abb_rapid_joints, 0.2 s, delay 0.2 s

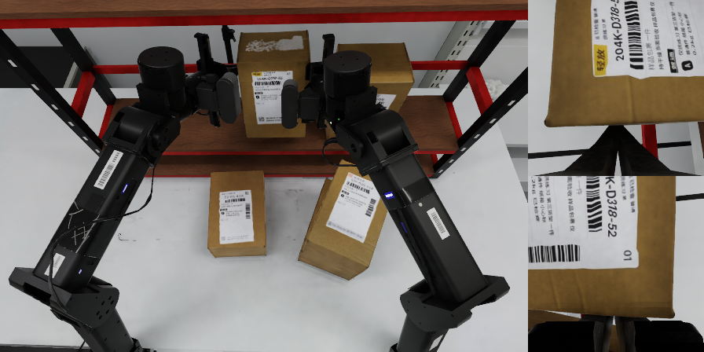R joints 28 110 130 -37 14 -83, 521 -88 345, 91 23 -34, 34 0 94, 0. L joints -19 110 119 -25 15 83, 522 58 344, 77 -57 -29, -34 1 -94, 0. Camera 66 -15 795, 45 3 -89, 1 -100 -3
T_ROB_R: MoveAbsJ [28.4,110.5,129.6,-36.7,14.3,-82.8], vmax, fine, tool0;
T_ROB_R: g_MoveTo 0.0;
T_ROB_L: MoveAbsJ [-19.2,110.0,118.6,-24.8,14.6,83.3], vmax, fine, tool0;
T_ROB_L: g_MoveTo 0.0;

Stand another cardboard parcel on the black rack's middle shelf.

T_ROB_R: MoveAbsJ [29.5,111.1,130.8,-35.5,8.1,-83.1], vmax, fine, tool0;
T_ROB_L: MoveAbsJ [-20.7,110.4,119.7,-23.3,19.2,83.1], vmax, fine, tool0;
